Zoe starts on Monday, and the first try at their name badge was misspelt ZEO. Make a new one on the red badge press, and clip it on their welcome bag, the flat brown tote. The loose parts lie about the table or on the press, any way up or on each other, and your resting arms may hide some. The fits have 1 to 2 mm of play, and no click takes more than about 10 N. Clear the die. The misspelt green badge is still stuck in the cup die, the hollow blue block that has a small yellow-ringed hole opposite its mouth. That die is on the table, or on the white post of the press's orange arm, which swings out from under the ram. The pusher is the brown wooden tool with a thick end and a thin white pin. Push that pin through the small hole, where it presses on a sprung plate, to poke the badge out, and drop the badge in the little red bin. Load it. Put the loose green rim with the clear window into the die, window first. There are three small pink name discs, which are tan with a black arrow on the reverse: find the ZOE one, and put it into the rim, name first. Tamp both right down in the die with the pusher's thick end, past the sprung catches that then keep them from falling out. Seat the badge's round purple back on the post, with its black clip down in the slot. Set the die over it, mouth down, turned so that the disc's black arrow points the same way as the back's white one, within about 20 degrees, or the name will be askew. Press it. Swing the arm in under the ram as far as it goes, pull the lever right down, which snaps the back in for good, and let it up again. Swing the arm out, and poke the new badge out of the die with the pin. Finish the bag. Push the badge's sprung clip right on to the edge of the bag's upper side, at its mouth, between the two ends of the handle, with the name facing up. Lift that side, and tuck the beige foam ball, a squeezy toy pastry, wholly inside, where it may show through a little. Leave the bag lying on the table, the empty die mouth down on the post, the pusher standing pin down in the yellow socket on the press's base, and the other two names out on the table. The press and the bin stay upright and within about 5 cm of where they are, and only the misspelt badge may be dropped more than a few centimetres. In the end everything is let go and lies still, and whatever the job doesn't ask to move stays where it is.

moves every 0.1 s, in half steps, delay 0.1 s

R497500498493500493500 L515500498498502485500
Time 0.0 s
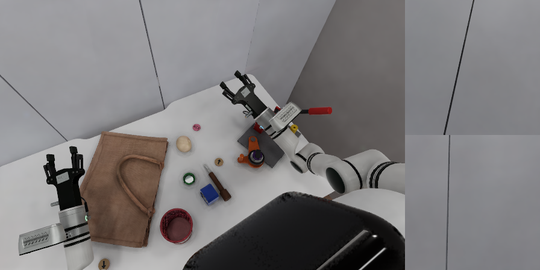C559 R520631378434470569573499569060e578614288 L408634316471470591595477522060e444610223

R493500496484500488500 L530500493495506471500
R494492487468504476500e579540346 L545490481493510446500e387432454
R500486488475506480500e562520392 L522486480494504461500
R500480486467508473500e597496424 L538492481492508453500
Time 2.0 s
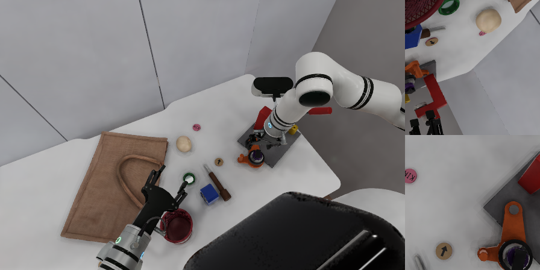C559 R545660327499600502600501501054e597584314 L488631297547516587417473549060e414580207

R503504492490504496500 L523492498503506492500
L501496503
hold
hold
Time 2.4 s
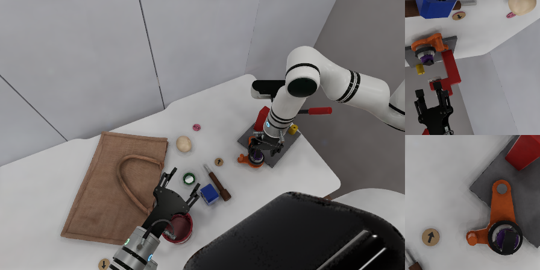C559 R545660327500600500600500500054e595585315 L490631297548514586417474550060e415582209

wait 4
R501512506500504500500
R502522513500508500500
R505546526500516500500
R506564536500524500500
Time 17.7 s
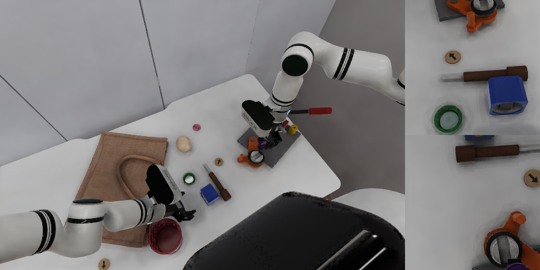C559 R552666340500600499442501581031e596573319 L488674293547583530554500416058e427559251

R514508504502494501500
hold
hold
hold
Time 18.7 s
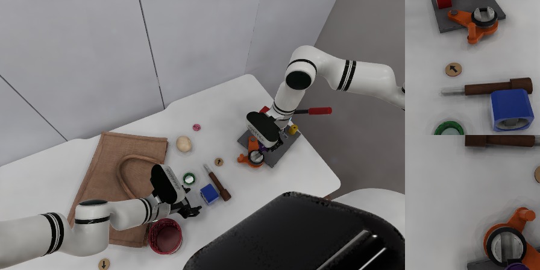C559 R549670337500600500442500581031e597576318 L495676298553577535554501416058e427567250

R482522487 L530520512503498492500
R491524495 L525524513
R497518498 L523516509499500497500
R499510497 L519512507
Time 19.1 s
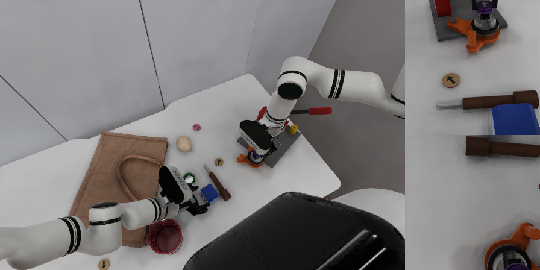C559 R546674336500600500441500581031e595579317 L500680300556575536554500416058e429575249

R501504498 L513514510
L512512507
L512510507
L507506504
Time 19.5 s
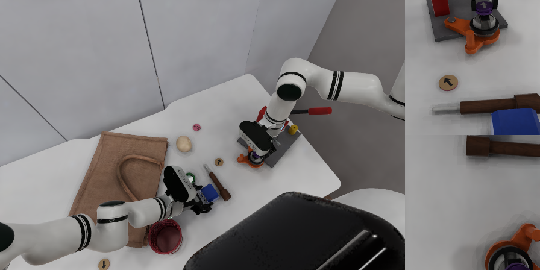C559 R546675336500600500441500581031e594579317 L502683301556575536554500416058e432578251

L507506504
L507508507
L509510508
L507504504
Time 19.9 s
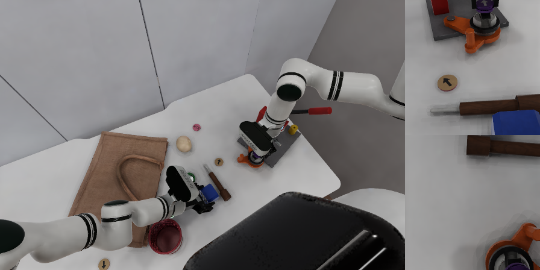C559 R546675335500600500441500581031e594579317 L503685302556575536554500416058e433579251

L503500502501500498482
L501498503501500498482
L501500503500500500489
L501500503500500500490
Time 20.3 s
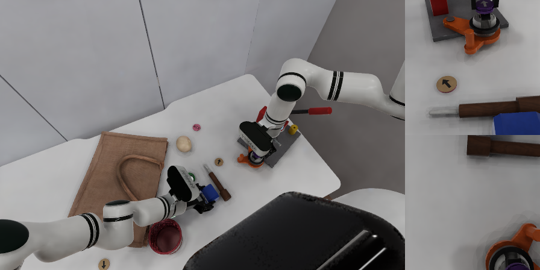C559 R546675335500600500441500581031e594579317 L504685302556574536554500416051e434579251

L501500503500500500490
L499500502500498500490
hold
hold
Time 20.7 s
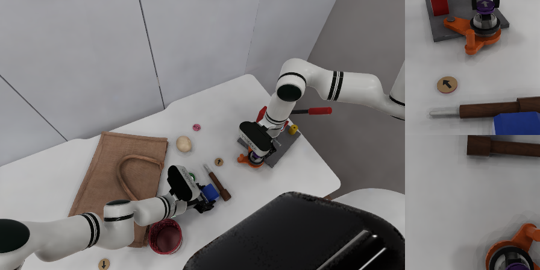C559 R546675335500600500441500580031e594579317 L504685302556574536554500416051e434580252

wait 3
R500502500
R498504499
R498506499
R499508502
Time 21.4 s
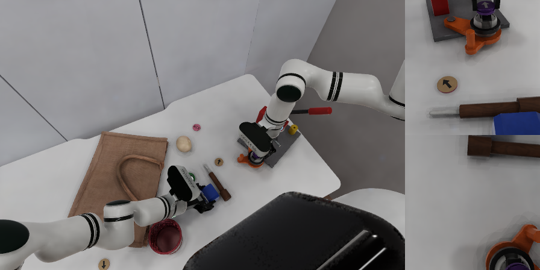C559 R546676335500600500440500580031e594580317 L504685302556574536554500416051e434580251

R501510503
R502510501
R502512501
R502512501
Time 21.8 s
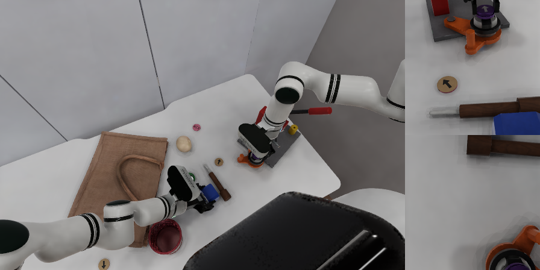C559 R546677335500600500440500580031e594581317 L504685302556574536554500416051e434580251

R502512501
R500508500
hold
R500500500
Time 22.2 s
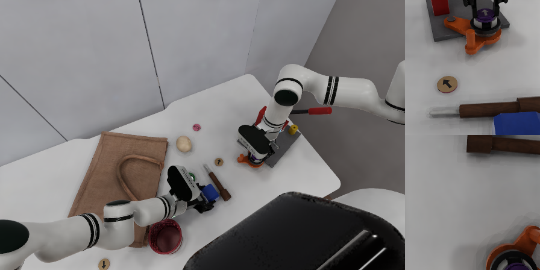C559 R546679335500600500440500580031e593581317 L504685302556574536554500416051e434579251

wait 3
R500500500500500500514 L500488500
R500500500500500500510 L500476500
R500500500500500500506 L501450503
L498432503
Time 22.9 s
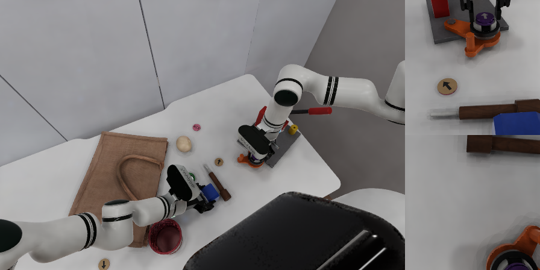C559 R546679335500600500440500580041e594581317 L504680301556574536554499416051e432574251

R500480500 L470426495494496494490
R500460500 L440432486486492489490
R485446491502522504500 L417434482481490488490
R473442476504544509500 L417428479482490484490
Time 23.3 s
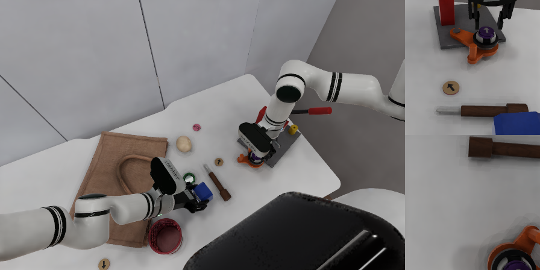C559 R544671333498600500452499588041e595580317 L492665296560574530559484421051e427558251

R456454457503560514500 L414428475480490483490
R454470445505576515500 L411432476480488483490
R446486436504580517500 L414432475480490483490
R443498432503578518500 L415434471478490482490
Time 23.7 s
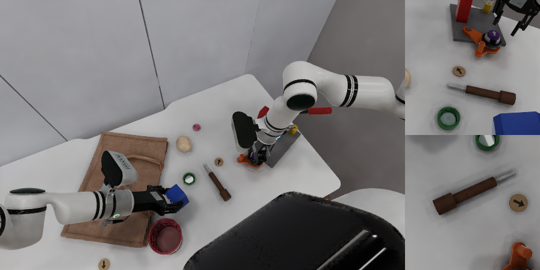C559 R535666325490599507503493600041e596583315 L475654291566571525563466430051e425548248

R442512431502578520500 L414434468480490483490
R441522428502578520500 L415436466478488482490
R440536425503580518500 L423442469479488480490
R439546424501580517500 L435444472484488481490
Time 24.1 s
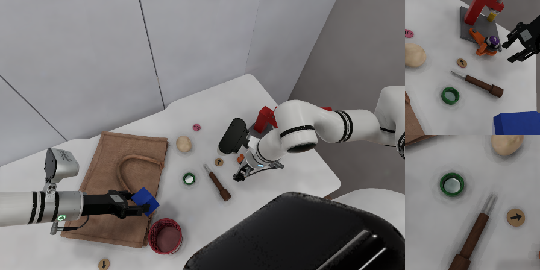C559 R523671312485596522569495572041e587598306 L456640285574564521563446443051e421547243

R451540432498560515500 L457450478488484481490
R465532450498542511500 L472454492494482480490
R484518476500522504500 L495458509502480478490
R496506488 L516462517509476477490
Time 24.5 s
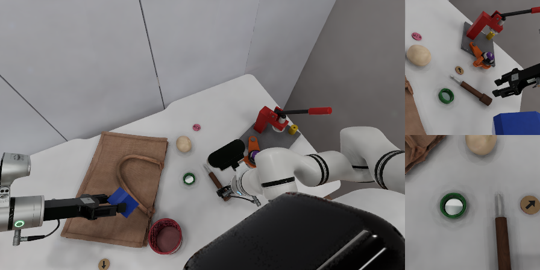C559 R517676304484595525586500552041e580608298 L451632284579555528561437452051e418549238

L539466529516474477490
L550470541521472478490
L572474551526468476490
Re497492512 L585478557529466476490
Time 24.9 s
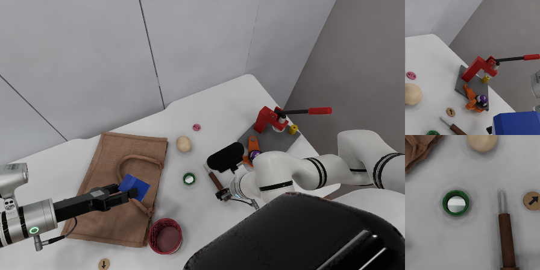C559 R517676303485596525586500551041e579608297 L465624294577532555560436452051e415552232

Re498490515 L585484553526466476490
R500498504 L583490549526468476490
L572502533524472480490
L563510520522474483490
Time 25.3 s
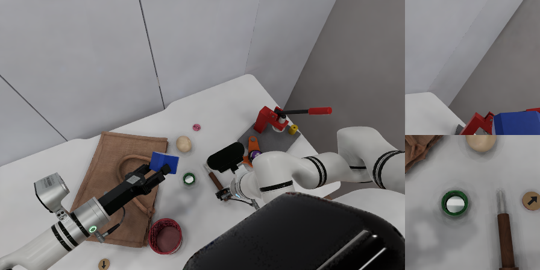C559 R517676304485595526586500551041e579608298 L479622303568511573562439451051e414563229

L547522503520478491490
L537530490518482494490
L516540474516486501490
L503548462515490507490
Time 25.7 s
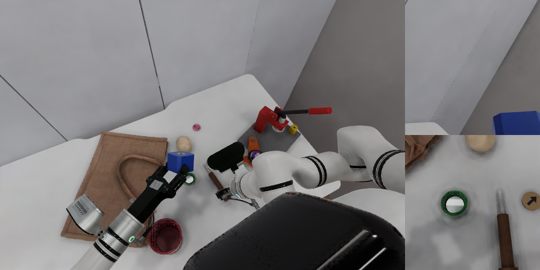C559 R517676304485595526586500551041e579607299 L485628302557499582569446452051e417581223

Re497492512 L488560443512492515490
Re497490512 L478566432512494519490
L470570427510496522490
L468570426508496521490
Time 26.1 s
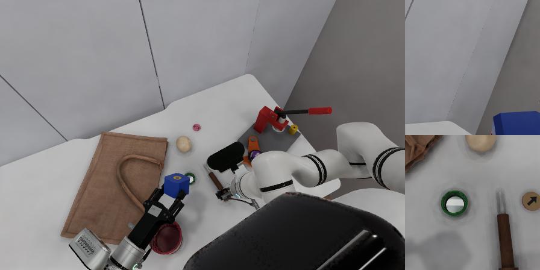C559 R517676304485595526586500551041e579607300 L480642289554501584578462451051e421592214

L467572423508496521490
L470572423510496522490
L486540454506498513490
L504508486
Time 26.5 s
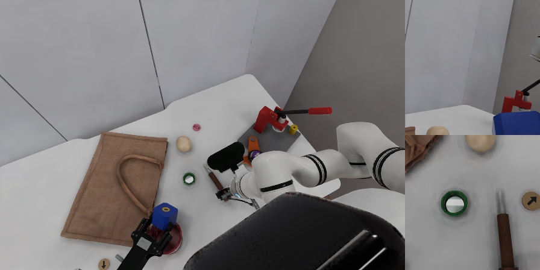C559 R517676304485595526586500551041e579607300 L474656276551505586584476451051e426599206

L504494500
L504494500
L502494501
L502496501
hold
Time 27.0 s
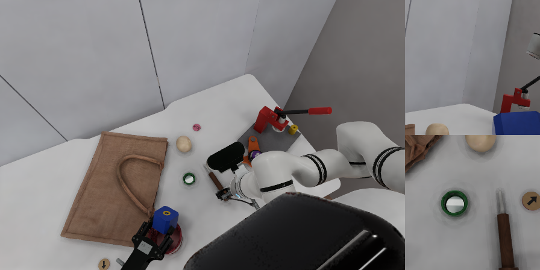C559 R517676304485595526586500551041e578606300 L474655276551504586584476451051e427600205

hold
hold
R494508510
R487516520
R478532543
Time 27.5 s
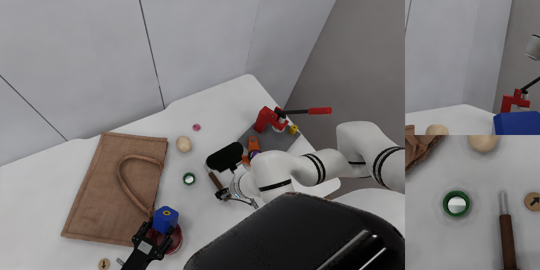C559 R515679306484595525585500552041e578606301 L474655276551504586584476451051e427600205

R469542558
R477550549
R485554531
R493546515
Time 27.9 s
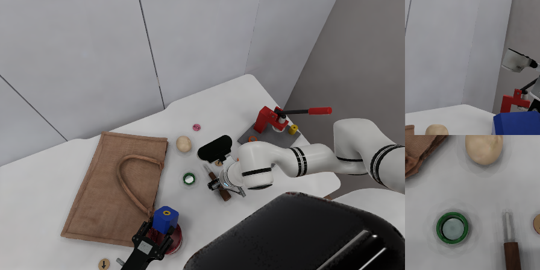C559 R510687314484595526586500552041e576606301 L474655276551504586584476451051e427600205

R496536510
R499520502500500500468
R503508499500500500468
R503502499498500499479
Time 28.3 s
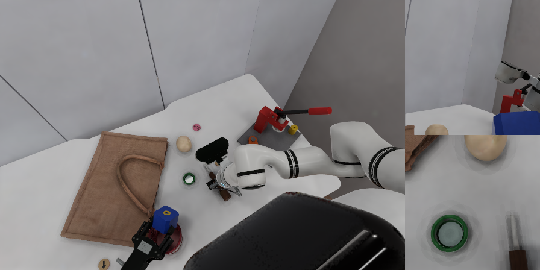C559 R510692316484595526586500552017e575606300 L474655276551504586584476451051e427600205

R502500501500500500493
R502502501500502500493
R502502501501502498493
hold
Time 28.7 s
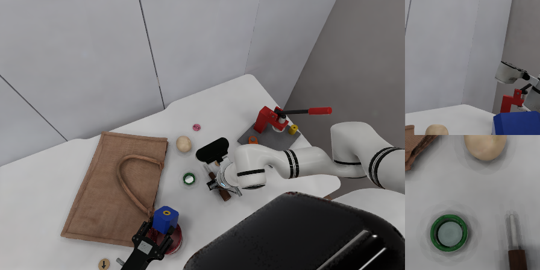C559 R510692316485595526586500551017e575606300 L474655276551504586584476451051e427600205

hold
hold
hold
R501488498 L501502498506504499490
R501474498 L500504496510506499490
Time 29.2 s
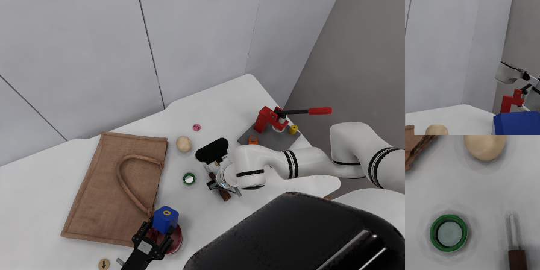C559 R510690315485596526586499551017e575606301 L474655276553502585583478449051e428602206

R497448501 L505504496507504500490
R498430503 L507502497
R485430505507474507490
R474436505513448510490
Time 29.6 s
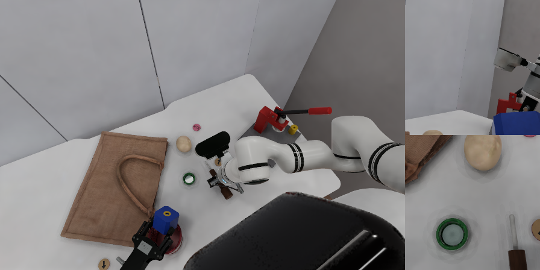C559 R509679315482595526582500558017e577602304 L474656276554499584582479447051e431604206

R472444504515436514490
R471444505518430516490
R474448505518430516490
R472450506519432514490
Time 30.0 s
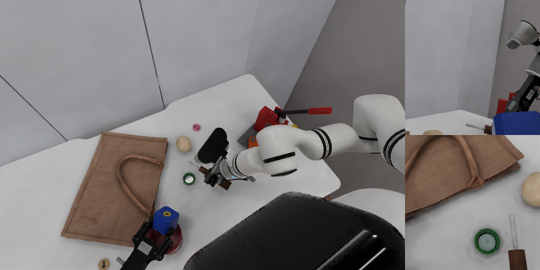C559 R502668314459589521542498591017e586594311 L474656275554500584582478447051e431604206

R469456509523436516490
R464460508526440519490
R459472505531446519490
R454482507536450522490
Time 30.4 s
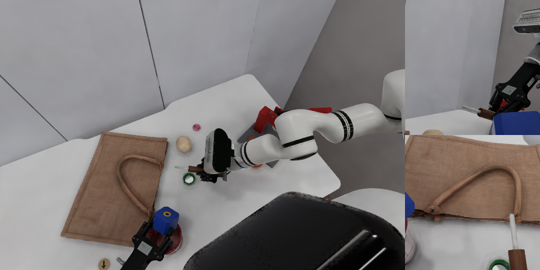C559 R494660314440579514498482598017e594586314 L474656275554500584582478447051e431604206

R447494505541454525490
R446504504543460526490
R444512496543464529490
R442514495545464533490
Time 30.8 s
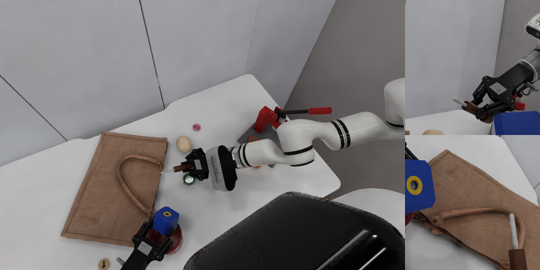C559 R482659316421560515475447581016e597591310 L474656275554500584582478447051e431604206

R462502497546464528490
R476484504549462523490
R502456513553460517490
R523438516555458510490
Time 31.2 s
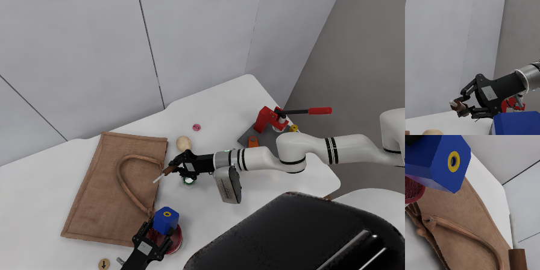C559 R476655315409540508467417546016e600597304 L474656275554500584582478447051e431604206

R537422520560460509490
R542416519565460509490
R536430499562464515490
R525446487561468519490
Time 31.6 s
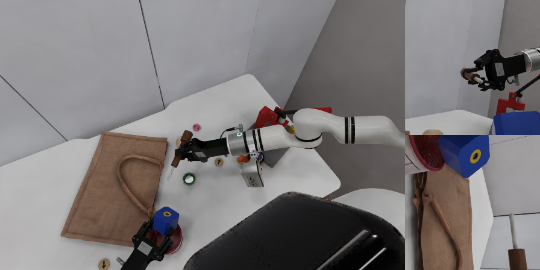C559 R483637317405529495471405487016e607594303 L474656275554500584582478447051e431604206

R509468466558474529490
R497478456556476535490
R490488444551478536490
R485486444551478539490
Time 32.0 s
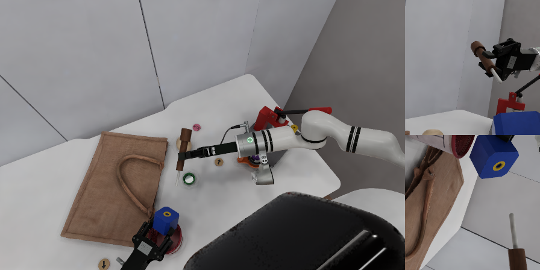C559 R484632310402512487496416447016e606601295 L474656275554500584582478447051e431604206

R483492440550478538490
R481498439546480536490
R481514448524488522490
R481530458505496508490
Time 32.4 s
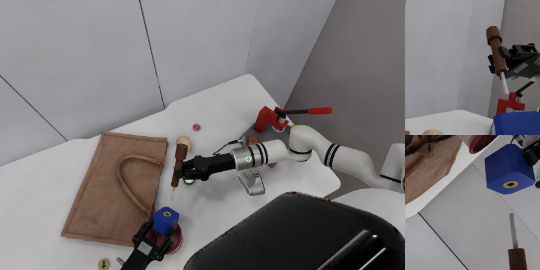C559 R481633298403495475522439424016e597610288 L474656275554500584582478447051e431604206

R489522477
R496508491
hold
hold
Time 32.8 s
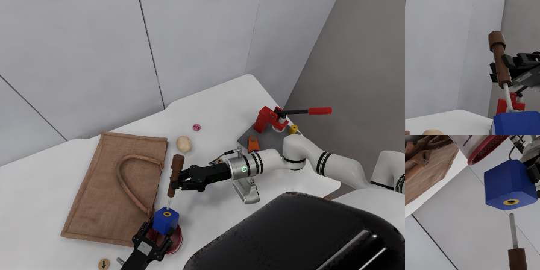C559 R479635295403495475523439424017e594613286 L474656275554500584582478447051e431604206

R499504497
R500506493
R501508491
R500512488
R500508493
